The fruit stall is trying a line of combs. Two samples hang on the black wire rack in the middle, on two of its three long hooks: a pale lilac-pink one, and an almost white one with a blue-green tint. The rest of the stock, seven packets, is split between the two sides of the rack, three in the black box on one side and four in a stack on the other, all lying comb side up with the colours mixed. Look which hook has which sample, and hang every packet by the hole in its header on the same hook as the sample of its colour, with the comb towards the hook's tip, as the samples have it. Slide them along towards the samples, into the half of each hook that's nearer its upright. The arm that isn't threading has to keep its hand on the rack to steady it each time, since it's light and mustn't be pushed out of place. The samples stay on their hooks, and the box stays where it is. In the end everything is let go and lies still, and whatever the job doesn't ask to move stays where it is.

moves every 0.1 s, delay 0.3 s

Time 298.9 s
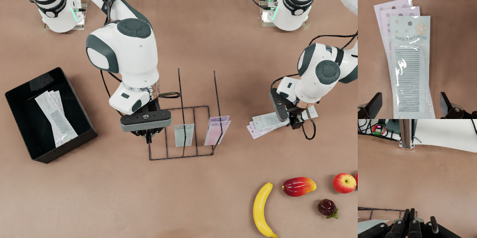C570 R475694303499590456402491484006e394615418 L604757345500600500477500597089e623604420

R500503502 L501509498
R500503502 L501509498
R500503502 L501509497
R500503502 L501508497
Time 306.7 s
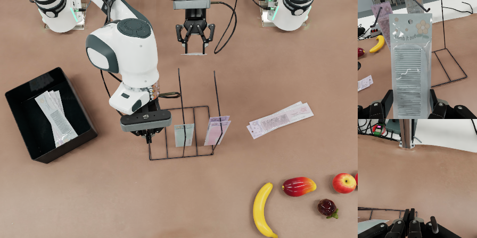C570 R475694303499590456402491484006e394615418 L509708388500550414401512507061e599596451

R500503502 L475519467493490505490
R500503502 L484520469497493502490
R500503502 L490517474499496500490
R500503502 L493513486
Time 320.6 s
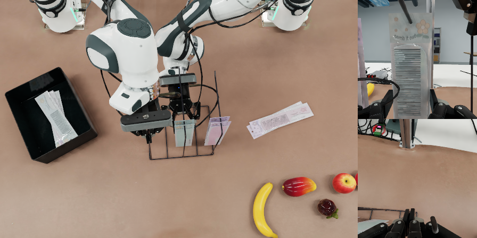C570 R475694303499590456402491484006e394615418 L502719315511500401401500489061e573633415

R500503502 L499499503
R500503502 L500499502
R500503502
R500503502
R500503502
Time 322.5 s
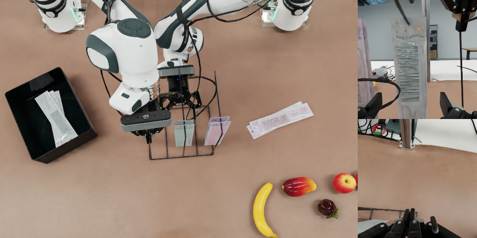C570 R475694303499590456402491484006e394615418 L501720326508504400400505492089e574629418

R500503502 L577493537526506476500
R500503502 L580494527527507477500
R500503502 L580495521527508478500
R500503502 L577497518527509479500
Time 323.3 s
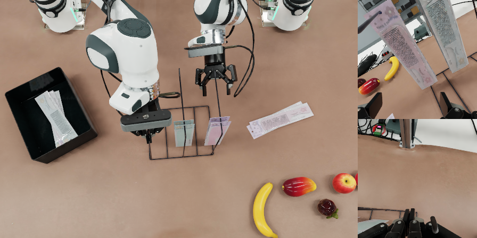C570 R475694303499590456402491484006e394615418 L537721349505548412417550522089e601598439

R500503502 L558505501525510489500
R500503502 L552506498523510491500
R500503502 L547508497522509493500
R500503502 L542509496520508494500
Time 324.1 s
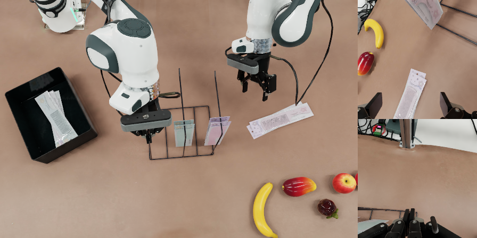C570 R475694303499590456402491484006e394615418 L569727350506582443440549564089e616592448

R500503502 L528512493515507499500
R500503502 L528516492515507500500
R500503502 L529519490516507500500
R500503502 L531526488517507500500
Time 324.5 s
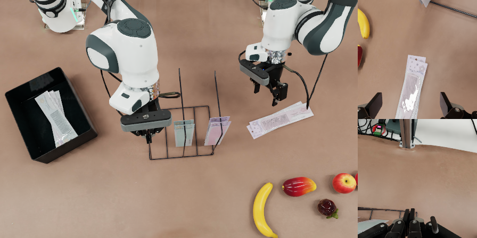C570 R475694303499590456402491484006e394615418 L580730349506591460450538578089e619592446

R500503502 L533532486519508500500
R500503502 L533538483519508500500
R500503502 L531543479520508501500
R500503502 L526548478518507502500
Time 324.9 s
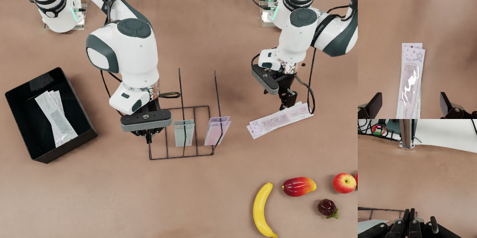C570 R475694303499590456402491484006e394615418 L588734349504596473458526587089e619593444

R500503502 L520552478517506503500
R500503502 L510550481513504503500
R500503502 L503547484510502503500
R500503502 L497537487506500503500
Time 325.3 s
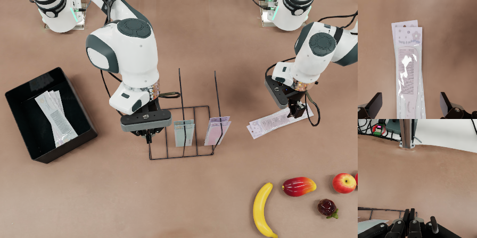C570 R475694303499590456402491484006e394615418 L600744347503599490467510594089e620596434

R500503502 L495527489504499502500
R500503502 L494515489502498502500
R500503502 L495508489
R500503502 L496504489
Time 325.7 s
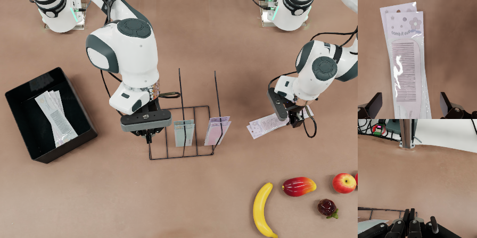C570 R475694303499590456402491484006e394615418 L603756345502600499471502596089e621602422

R500503502 L497504490
R500503502 L497504491
R500503502 L497504491
R500503502 L497505492
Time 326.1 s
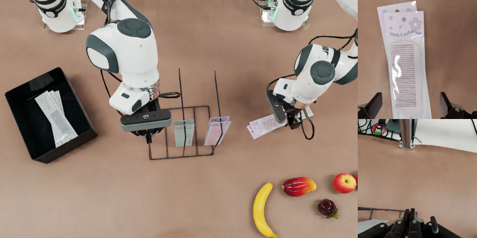C570 R475694303499590456402491484006e394615418 L602758344502600500471501596089e621604419

R500503502 L498505495
R500503502 L499504498
R500503502 L499502500
R500503502
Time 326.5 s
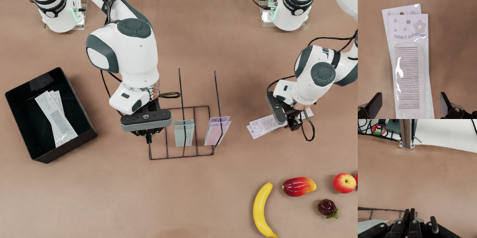C570 R475694303499590456402491484006e394615418 L602758343501600499470501595089e621605418

R500503502 L500498501
R500503502 L500498501
R500503502 L501498502
R500503502 L501498502
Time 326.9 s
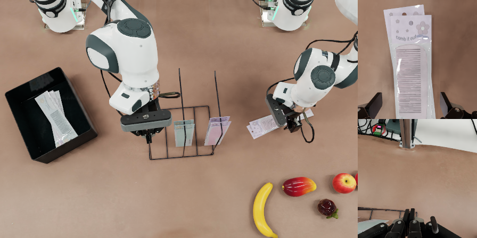C570 R475694303499590456402491484006e394615418 L602760342500600500469500595089e621606416

R500503502 L501498502
R500503502 L501498502
R500503502 L501498502
R500503502 L501498502
R500503502 L501499502
R500503502 L501501502
R500503502 L500502502
R500503502 L500504502500499500500
R500503502 L500505502
R500503502 L500507502
R500503502 L500507502
R500503502 L500507502
R500503502 L500507502
R500503502 L500507502
R500503502 L500506502
R500503502 L500505501
R500503502 L500503499
R500503502 L500501498
R500503502 L500500498
R500503502
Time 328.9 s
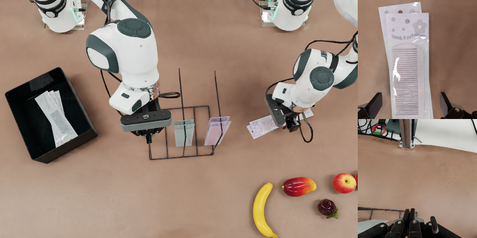C570 R475694303499590456402491484006e394615418 L601761343500600501469499595089e621607416

R500503502
R500503502
R500503502
R500503502
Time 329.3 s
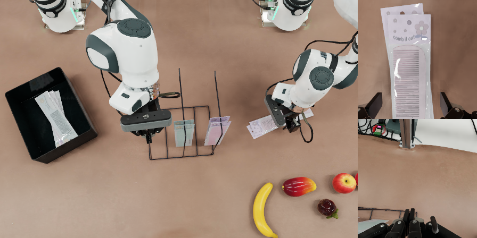C570 R475694303499590456402491484006e394615418 L601762343499600500468499595089e621607415

R500503502
R500503502
R500503502
R500503502
R500503502 L500499500500500500463
R500503502 L500499500500500500463
R500503502 L500499500500500500463
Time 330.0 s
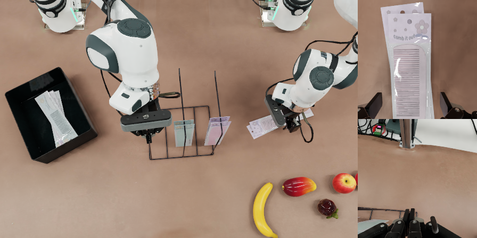C570 R475694303499590456402491484006e394615418 L601762343500600500468500595089e621607415

R500503502 L500499500500500500479
R500503502 L500499500500500500491
R500503502 L500499500500500500491
R500503502 L500499500500500500491
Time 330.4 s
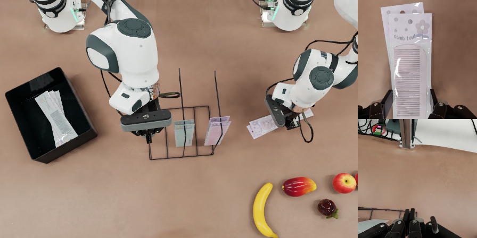C570 R475694303499590456402491484006e394615418 L601762343500600500468500595061e621607416

R500503502
R500503502
R500503502
R500503502
R500503502
R500503502
R500503502
R500503502
R500503502
R500503502
R500503502
R500503502
R500503502
R500503502
R500503502
R500503502
R500503502
R500503502
R500503502 L500495502
R500503502 L499490502500499500490
R500503502 L495478508499496499490
R500503502 L491468515498493499490
R500503502 L481460527495488498490
R500503502 L474455537493485498490
R500503502 L467456545490482498490
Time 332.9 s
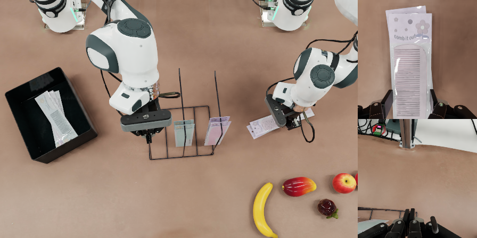C570 R475694303499590456402491484006e394615418 L601758342500600498465502594061e621604420

R500503502 L465458548488480499490
R500503502 L465463546487479500490
R500503502 L466467543486480501490
R500503502 L466471538486481502490
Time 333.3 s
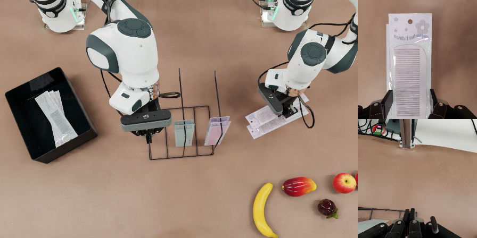C570 R475694303499590456402491484006e394615418 L592747350502600492452508587061e619598431

R500503502 L465473535486481503490
R500503502 L463474533485482505490
R500503502 L462474531485483505490
R500503502 L461474530484483506490
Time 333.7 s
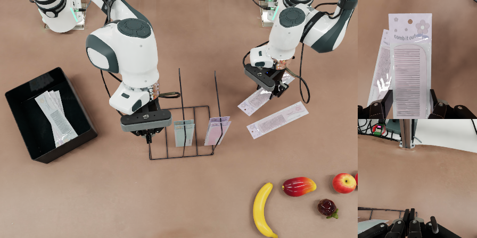C570 R475694303499590456402491484006e394615418 L580737364505597478432520571061e618592449

R500503502 L460474529483483506490
R500503502 L460474527482483507490
R500503502 L460474525481484507490
R500503502 L462474521480484507490
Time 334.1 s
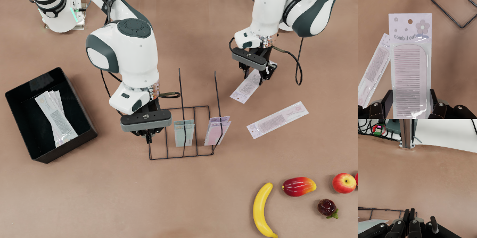C570 R475694303499590456402491484006e394615418 L567731374505593465419524553061e617590461

R500503502 L463473518478484507490
R500503502 L462473514477484508490
R500503502 L460472511476484509490
R500503502 L456471505474485510490
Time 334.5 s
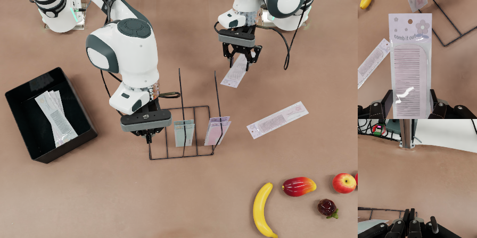C570 R475694303499590456402491484006e394615418 L555726383504587452410524537061e616590470

R500503502 L452471502473487512490
R500503502 L450473497473488513490
R500503502 L449476495473489514490
R500503502 L453483491478491513490e474499443
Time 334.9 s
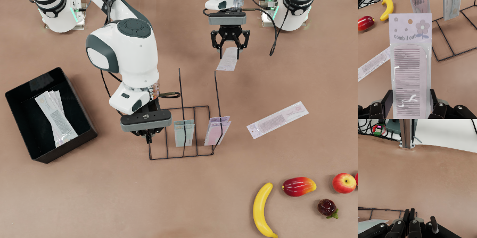C570 R475694303499590456402491484006e394615418 L544719390506572430403521513061e613592479

R500503502 L457495490485493512490e483499393
R500503502 L463500490493495511490
R500503502 L466506483497495512490
R500503502 L467509477498495512490
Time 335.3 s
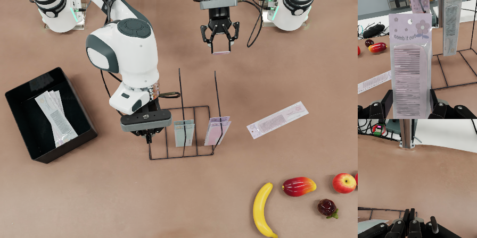C570 R475694303499590456402491484006e394615418 L535711389507545411401514499061e608593475

R500503502 L472514470499495510490
R500503502 L477521468501496508490
R500503502 L482521472503497506490
R500503502 L485515476502498505490
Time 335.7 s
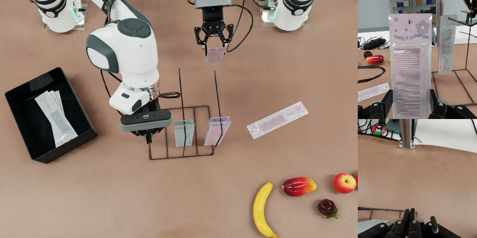C570 R475694303499590456402491484006e394615418 L531709384506536407400506496061e605593454

R500503502 L486507484502499504490
R500503502 L485501489501499503490
R500503502 L485498493500500503490
R500503502 L485498493500500503490
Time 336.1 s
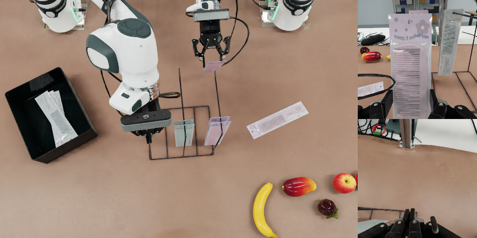C570 R475694303499590456402491484006e394615418 L529715376507537407400503493061e603598436

R500503502 L486500492
R500503502 L487501491
R500503502 L487501492501499503490
R500503502 L487502494501499503490
